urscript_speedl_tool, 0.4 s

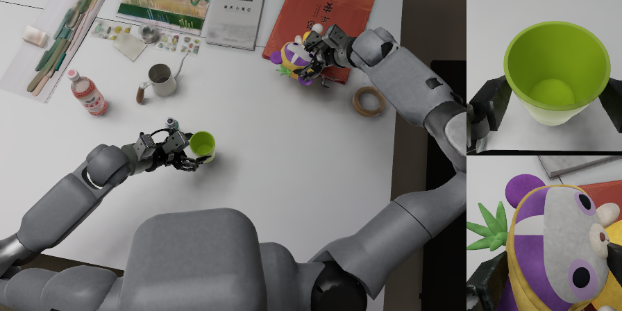R 194 1033 645, -43 80 41, 48 -18 86, 83. L -95 1054 375, 69 61 39, 49 0 -87, 70. Camera 1159, -1 95 31, 100 1 0

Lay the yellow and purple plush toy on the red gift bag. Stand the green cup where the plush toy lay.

speedl(in_tool([-0.003, 0.273, 0.063, -0.50, -0.18, 0.71]), a=5) # right
rq_move(133) # right
speedl(in_tool([0.161, 0.069, 0.216, -0.21, -0.01, 0.15]), a=5) # left
rq_move(172) # left
